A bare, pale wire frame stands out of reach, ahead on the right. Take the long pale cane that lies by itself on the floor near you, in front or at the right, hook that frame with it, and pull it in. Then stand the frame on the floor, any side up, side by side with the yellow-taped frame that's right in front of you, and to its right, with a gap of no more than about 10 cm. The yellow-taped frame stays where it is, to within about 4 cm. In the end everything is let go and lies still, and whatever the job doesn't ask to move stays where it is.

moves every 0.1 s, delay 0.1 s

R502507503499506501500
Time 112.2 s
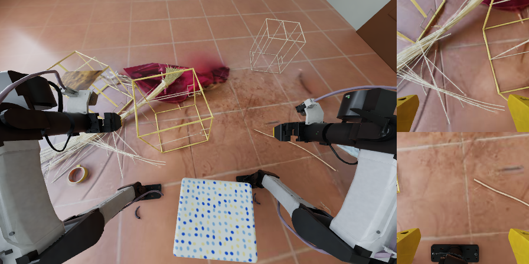C569 R590601294496590544600500508094 L414599299495588547600502507094

R505513505498512503500
R508519507497519504500
R508521507497523505500
R508522507496525505493
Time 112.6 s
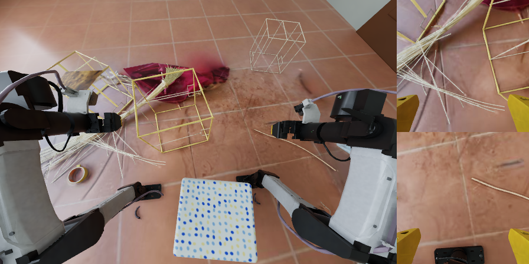C569 R591605296499591542600503497094 L414599299495588547600502507094

R508522507496526505493
R509523508496527505495
R510524508496528505500
R510524508496528505500
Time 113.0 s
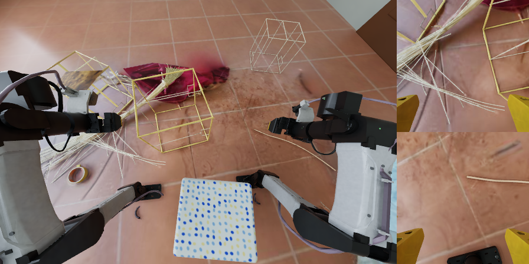C569 R594613299503592538596508472087 L414599299495588547600502507094

R510524508496527505500
R510524508496527505495
R509524508496527505495
R509524508496527505495
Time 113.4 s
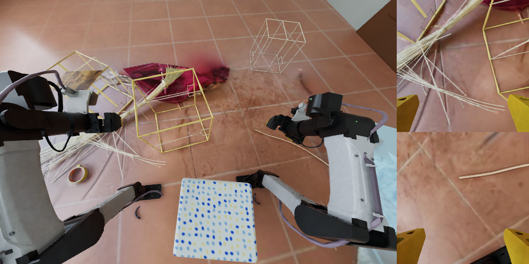C569 R596621302507594532584511448083 L414599299495588547600502507094

R510524508496527505500
R510524507496527504500
R510524507496527504500
R510523507496527504495
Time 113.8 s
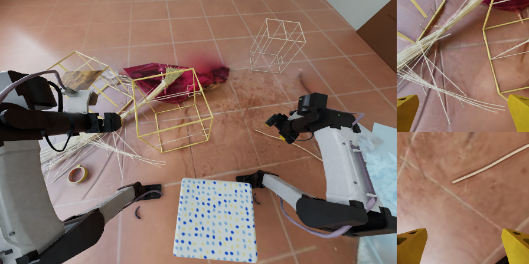C569 R599629305509596526568513428079 L414599299495588547600502507094

R511524507496528504495
R511524507496528504495
R512524507495528504500
R512524507495528504500
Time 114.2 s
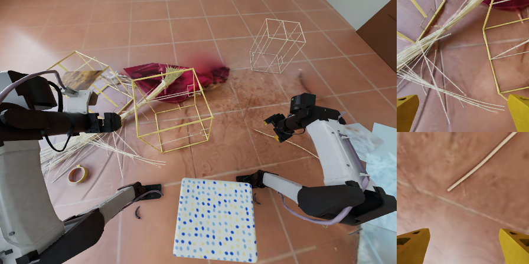C569 R601637309509598519547512412073 L414599299495588547600502507094

R512525507496528504500
R512524507496528504495
R512524506496528504495
R511525507496527504500
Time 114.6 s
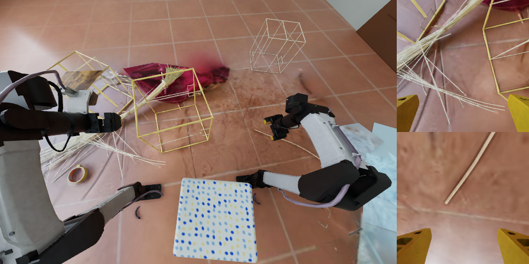C569 R604645312508599511521509403069 L414599299495588547600502507094

R511524507496527504500
R510524507496527505495
R509523507496527505495
R507515507498520503500
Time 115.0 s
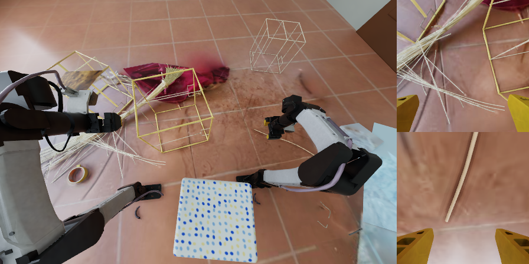C569 R607653314506600503495504400064 L414599299495588547600502507094

R506511508499518503500
R506508510500516502500
R507509511500516502500
R506506511501513502500
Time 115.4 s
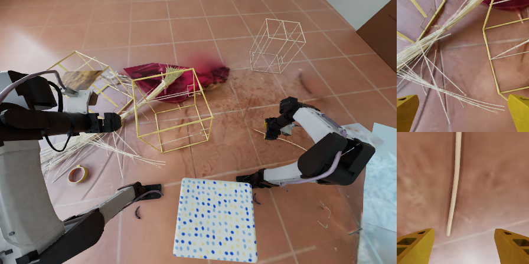C569 R608659314503600498478499403063 L414599299495588547600502507094

R507504510502512502500
R506503510502511502500
R506504511501511501500
R506505511501510501500
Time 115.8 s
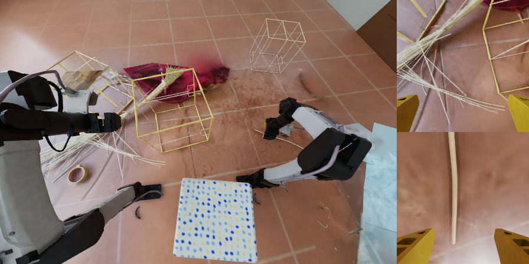C569 R609662315500600497467497406063 L414599299495588547600502507094

R506503510501508501500
R505500508502506501500
R504498508502504500500
R504497508502503500500
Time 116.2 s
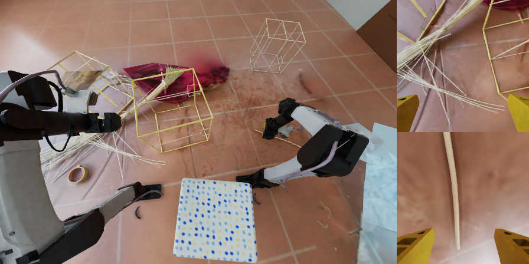C569 R609664316499600496461496408063 L414599299495588547600502507094

R504497507
R504497507
R504497507
R504497507
R504497506
R504498506
R504498506
R503498506
R503498506
R504498506
R504498506
R504498506
R504498506
R504498506
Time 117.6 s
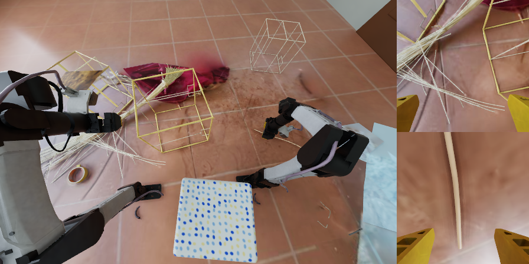C569 R610663316499600496460496409063 L414599299495588547600502507094

R503498505
R501499503
hold
hold
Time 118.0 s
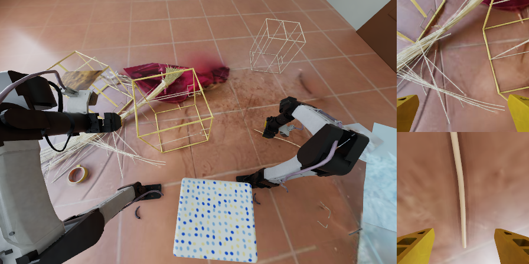C569 R610663318499600497459497409063 L414599299495588547600502507094

hold
R500503500500500500494
R500506499500500500494
R499507498
R498509495
R497512493
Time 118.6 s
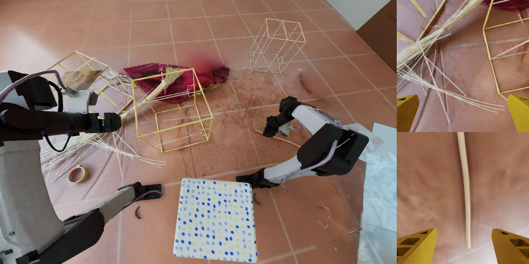C569 R611663319500600500459499409058 L414599299495588547600502507094

R496513491
R495514489497501501500
R495514489497501501500
R495512490497501501500
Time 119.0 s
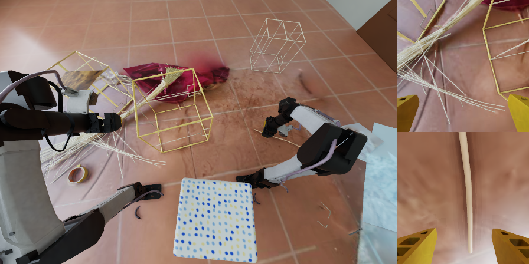C569 R611665319500600500458500409058 L414599299495588547600502507094

R496513491497500501495
R496514491497500501495
R495513490497500501500
R495513490497500501500
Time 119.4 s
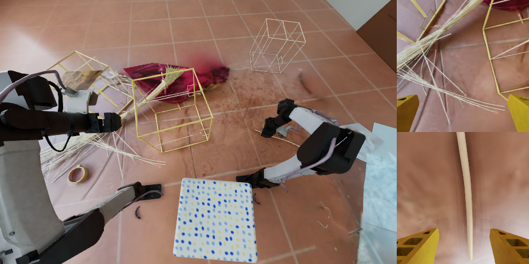C569 R611668319500600500458500409054 L414599299495588547600502507094

R496513491497500501500
R496512491497500501500
R496513490496500501500
R496513490497499501500
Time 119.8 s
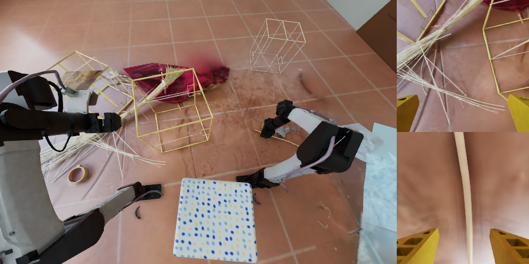C569 R611670319500600501457501410054 L414599299495588547600502507094

R496512490497499501500
R495513490496499501500
R496514491497499501500
R496513490497499501500
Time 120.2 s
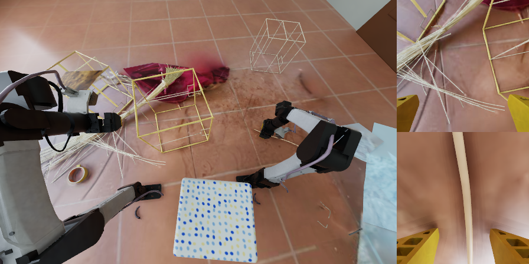C569 R611672319500600500457500410054 L414599299495588547600502507094

R500500500500500500500
hold
R500499500
hold
R500501500500500500460
R500502500500500500460
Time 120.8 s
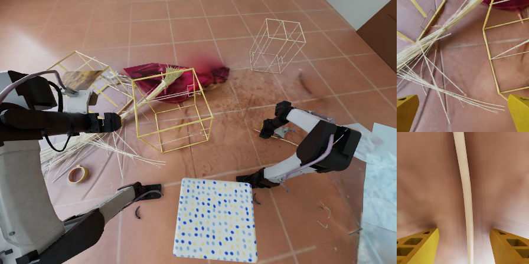C569 R611672319500600500457500410043 L414599299495588547600502507094

R500503500500500500468
R500503499500500500485
R499503498499500500493
R499503498499500500494
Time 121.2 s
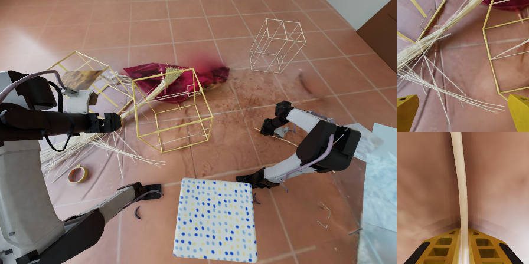C569 R611672320500600501457501410007 L414599299495588547600502507094

R499502498499500500494
R499503498
R499503498
R499502498
R499503498
R499503498
R499502498
R499502498
R499503498
R499503498
R499503498
R499502498
R499502498
R499502498
R499503498
R499503498
R499502498
R499502498
R499502498
R499502498
R499502498
R499502498
R499502498
R500502498
R500502498
R500490498498497499494
R500477498496494498494
R502463501496490496494
R505453507498487494494
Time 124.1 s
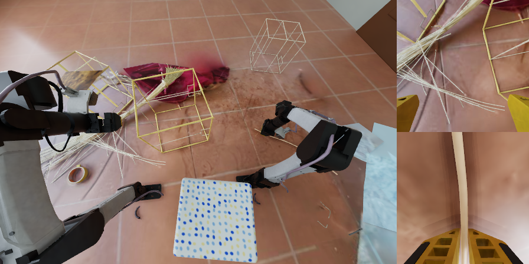C569 R610669318499600496458495410007 L414599299495588547600502507094

R507452508497482492494
R509454508496478491494
R511463507495475490494
R512473506493474489494
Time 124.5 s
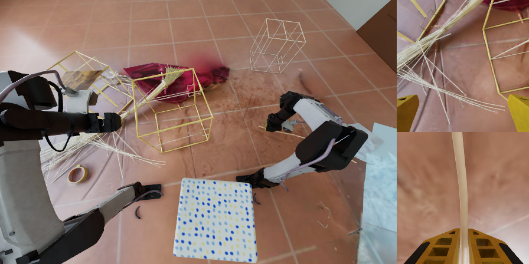C569 R611656319504599489471491405007 L414599299495588547600502507094

R513482503490474490494
R513485503489474490494
R514484503490473490494
R514483503490473489494
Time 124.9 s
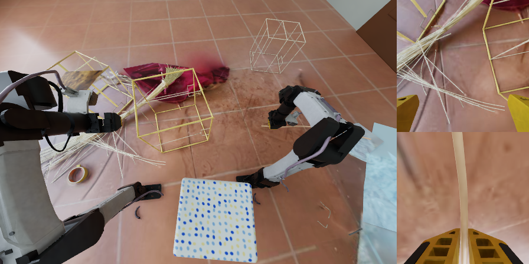C569 R614652320514597481493482402007 L414599299495588547600502507094

R515483503489473489494
R516484503489473489494
R518486503489473490494
R520486503488473490494
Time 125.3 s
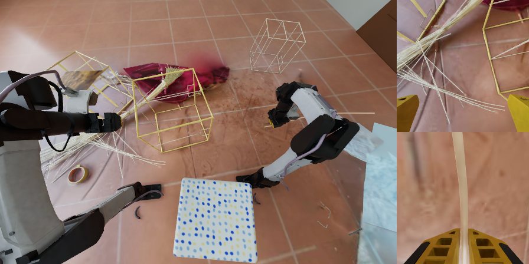C569 R617649321527593476515471405007 L414599299495588547600502507094

R521486503488473490494
R522487503487473489494
R523488503487472489494
R525488505488472489494
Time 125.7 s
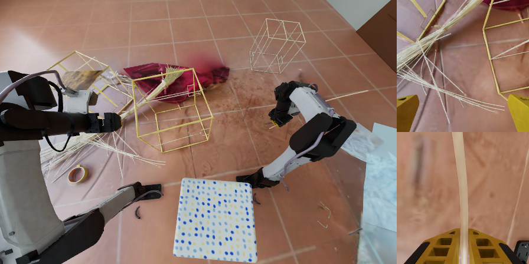C569 R622648321540588473534459415007 L414599299495588547600502507094

R526490504487472490494
R527493501485473490494
R528495497483474490494
R529495496483474490494
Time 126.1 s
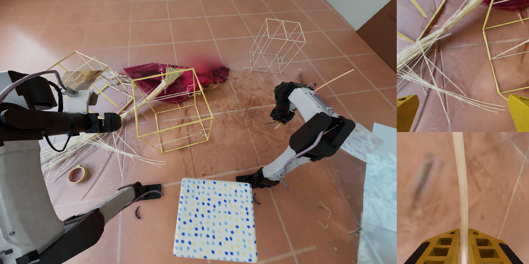C569 R628647325553582478550449430007 L414599299495588547600502507094

R531494495483474490494
R531492494483474489494
R530488494483474489494
R529483493483475489494
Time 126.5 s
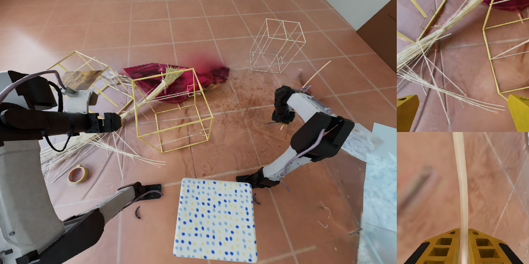C569 R636651326565574483560437451007 L414599299495588547600502507094

R529479493484475489494
R528479493484476489494
R519479491486482492494
R516481491486483493494
